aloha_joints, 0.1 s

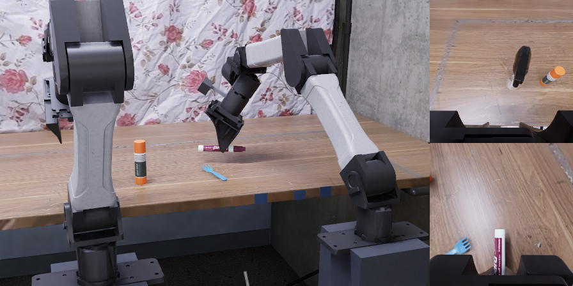R joints 7 139 126 -59 -29 -56, 511 -132 42, 20 51 -83, 93 -37 0, 14. L joints 3 64 54 -36 3 3, 295 256 155, 70 -3 -71, -2 -100 1, 49. Camera -797 310 430, 92 -29 -26, -30 -95 0
[0.053, 1.116, 0.944, -0.620, 0.060, 0.045, 0.66, 0.129, 2.432, 2.196, -1.027, -0.504, -0.982, 0.20]

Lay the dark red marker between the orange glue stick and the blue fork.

[0.047, 1.119, 0.938, -0.605, 0.043, 0.041, 0.65, 0.129, 2.413, 2.169, -1.016, -0.500, -0.993, 0.01]
